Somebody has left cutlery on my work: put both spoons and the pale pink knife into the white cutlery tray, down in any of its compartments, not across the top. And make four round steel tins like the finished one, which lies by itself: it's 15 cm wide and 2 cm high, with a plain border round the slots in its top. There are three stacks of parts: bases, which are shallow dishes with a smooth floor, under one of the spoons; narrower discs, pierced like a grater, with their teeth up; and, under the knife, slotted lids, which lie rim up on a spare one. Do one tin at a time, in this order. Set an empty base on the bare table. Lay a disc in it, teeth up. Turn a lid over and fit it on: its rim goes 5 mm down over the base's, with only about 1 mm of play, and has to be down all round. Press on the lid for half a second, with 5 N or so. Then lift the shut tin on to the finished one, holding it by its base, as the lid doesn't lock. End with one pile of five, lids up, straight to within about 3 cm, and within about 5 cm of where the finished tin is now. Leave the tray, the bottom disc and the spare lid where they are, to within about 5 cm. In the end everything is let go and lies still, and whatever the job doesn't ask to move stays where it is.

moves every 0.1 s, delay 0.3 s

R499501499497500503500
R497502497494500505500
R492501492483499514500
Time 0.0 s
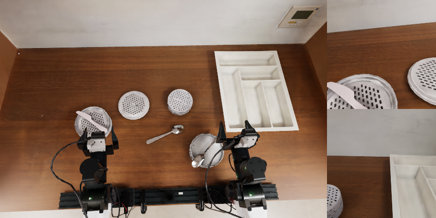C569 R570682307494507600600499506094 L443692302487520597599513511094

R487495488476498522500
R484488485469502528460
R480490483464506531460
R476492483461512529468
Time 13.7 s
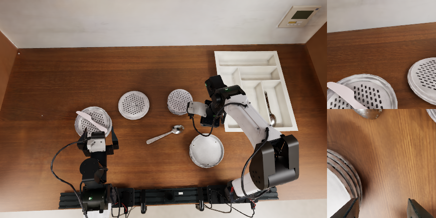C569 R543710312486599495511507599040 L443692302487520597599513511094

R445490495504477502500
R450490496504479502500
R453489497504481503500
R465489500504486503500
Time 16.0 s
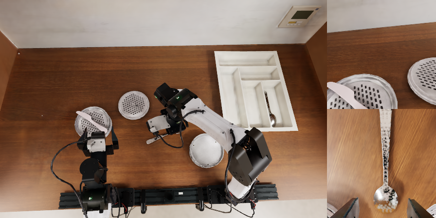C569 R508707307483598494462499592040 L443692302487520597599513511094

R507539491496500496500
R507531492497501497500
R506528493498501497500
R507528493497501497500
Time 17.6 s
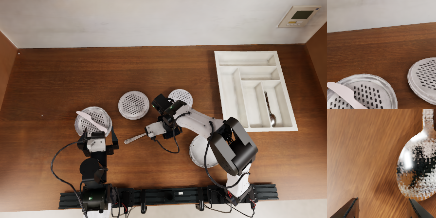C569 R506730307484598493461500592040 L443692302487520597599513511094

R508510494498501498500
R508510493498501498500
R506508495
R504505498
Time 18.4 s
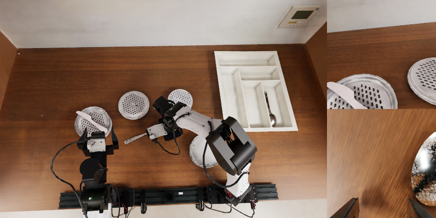C569 R508732306485599491461502592040 L443692302487520597599513511094

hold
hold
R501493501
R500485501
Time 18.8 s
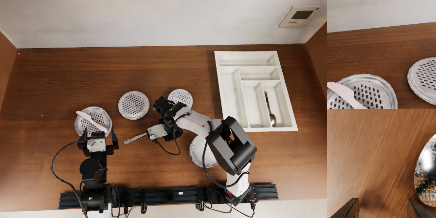C569 R508732305486599491461502592040 L443692302487520597599513511094

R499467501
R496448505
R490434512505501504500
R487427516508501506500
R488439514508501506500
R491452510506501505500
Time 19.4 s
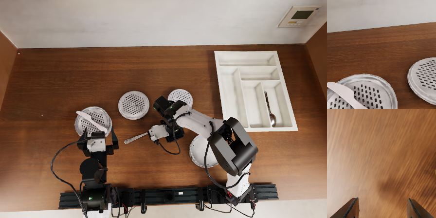C569 R511724303491599485461510592040 L443692302487520597599513511094

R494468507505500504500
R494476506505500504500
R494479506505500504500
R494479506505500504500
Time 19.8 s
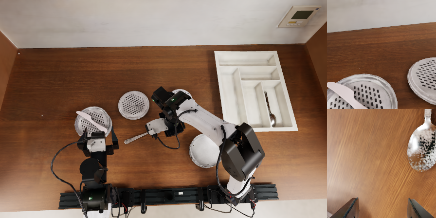C569 R509713305489599488461507592040 L443692302487520597599513511094

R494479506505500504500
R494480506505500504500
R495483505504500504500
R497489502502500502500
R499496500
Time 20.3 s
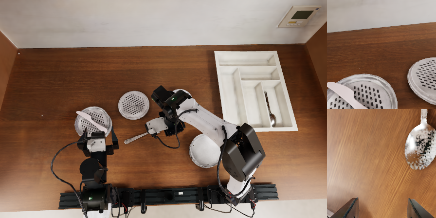C569 R509710306488599490461505592040 L443692302487520597599513511094

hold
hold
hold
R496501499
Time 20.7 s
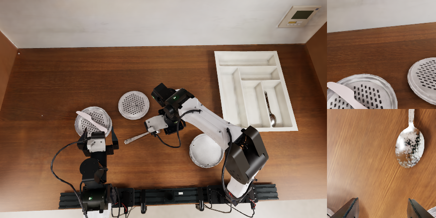C569 R508707306486599492461502592040 L443692302487520597599513511094

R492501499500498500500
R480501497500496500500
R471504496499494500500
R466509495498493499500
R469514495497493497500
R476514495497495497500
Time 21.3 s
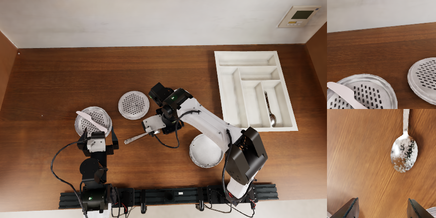C569 R502704307483598494458498591040 L443692302487520597599513511094

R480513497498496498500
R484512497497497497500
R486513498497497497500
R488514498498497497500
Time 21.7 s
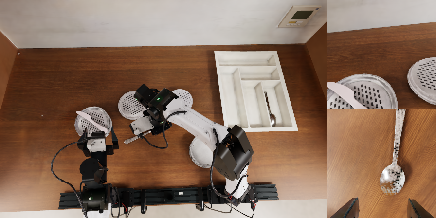C569 R493705305484598493452498588040 L443692302487520597599513511094

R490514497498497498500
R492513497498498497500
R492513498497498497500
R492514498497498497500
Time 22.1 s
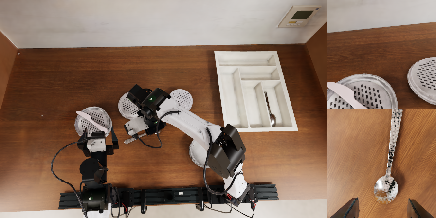C569 R488704305484598492449499586040 L443692302487520597599513511094

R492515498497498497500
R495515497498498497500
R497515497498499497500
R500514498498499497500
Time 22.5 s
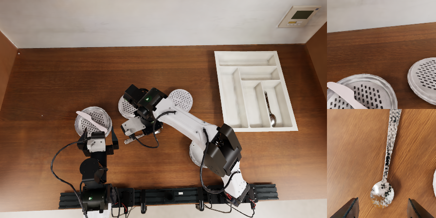C569 R485704305485598492448499585040 L443692302487520597599513511094

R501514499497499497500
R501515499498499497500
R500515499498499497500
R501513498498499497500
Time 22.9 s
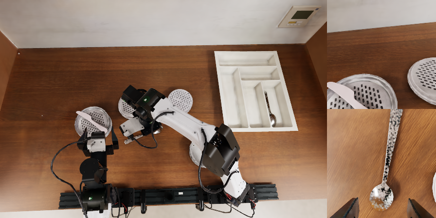C569 R485704305485598492447499585040 L443692302487520597599513511094

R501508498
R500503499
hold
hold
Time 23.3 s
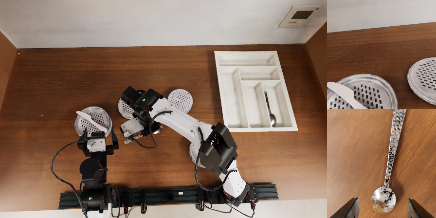C569 R485708304487599490447502585040 L443692302487520597599513511094

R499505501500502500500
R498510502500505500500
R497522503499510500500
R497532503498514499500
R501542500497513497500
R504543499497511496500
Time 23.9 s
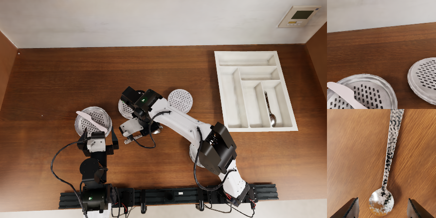C569 R483709306485598492449499586040 L443692302487520597599513511094

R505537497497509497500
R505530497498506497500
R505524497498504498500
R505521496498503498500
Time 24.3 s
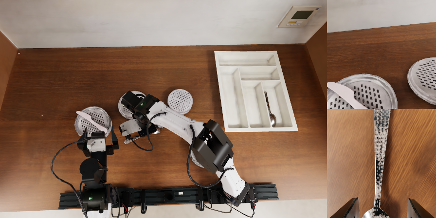C569 R482721307485599493458500591040 L443692302487520597599513511094

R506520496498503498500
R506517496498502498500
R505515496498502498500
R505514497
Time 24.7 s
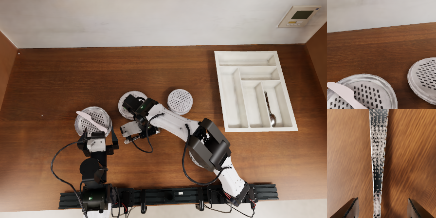C569 R482727307485599493460501592040 L443692302487520597599513511094

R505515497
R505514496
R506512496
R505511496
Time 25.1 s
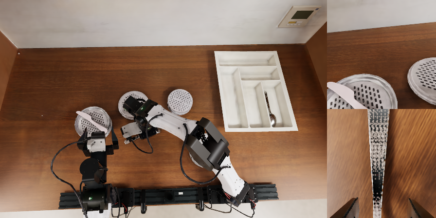C569 R482729307485599493460501592040 L443692302487520597599513511094

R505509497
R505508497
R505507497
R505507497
